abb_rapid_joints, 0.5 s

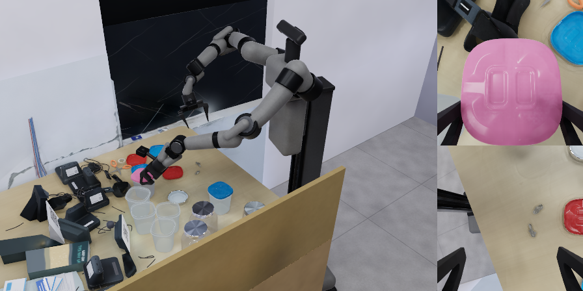R joints -21 83 -23 -141 25 43 -68, 332 -169 237, -17 45 -87, 96 -11 -24, 89. L joints -44 2 -50 -51 33 34 -12, 599 -35 104, 44 -43 -79, -70 -71 -1, 88. Camera 846 1494 1302, -29 -77 -56, -94 35 0
T_ROB_R: MoveAbsJ [-21.5,82.8,-22.9,-141.0,25.0,43.3,-68.1], vmax, fine, tool0;
T_ROB_R: g_MoveTo 88.8;
T_ROB_L: MoveAbsJ [-44.0,2.4,-49.8,-51.1,32.9,34.1,-12.2], vmax, fine, tool0;
T_ROB_L: g_MoveTo 87.5;

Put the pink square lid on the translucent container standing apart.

T_ROB_R: g_MoveTo 90.0;
T_ROB_L: MoveAbsJ [-43.9,4.7,-50.8,-54.4,34.7,34.7,-11.1], vmax, fine, tool0;
T_ROB_L: g_MoveTo 90.0;
